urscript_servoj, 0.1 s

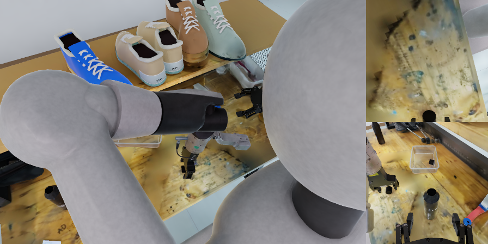R joints -67 74 63 -132 67 25 32, 346 -181 169, 47 73 -49, 84 -54 0, 68. L joints -120 5 125 -109 -66 58 -37, 297 45 30, 6 18 -98, -93 35 1, 51. Camera 15 208 724, 52 -28 -81, -48 -88 0
servoj([-1.1664, 1.2987, 1.0976, -2.2964, 1.1607, 0.4289, 0.5580]) # right
rq_move(5) # right
servoj([-2.0884, 0.0920, 2.1895, -1.9013, -1.1527, 1.0076, -0.6400]) # left
rq_move(67) # left

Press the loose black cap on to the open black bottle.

rq_move(2) # right
servoj([-2.1740, 0.1037, 2.1694, -1.9127, -1.1500, 0.9975, -0.7128]) # left
rq_move(51) # left
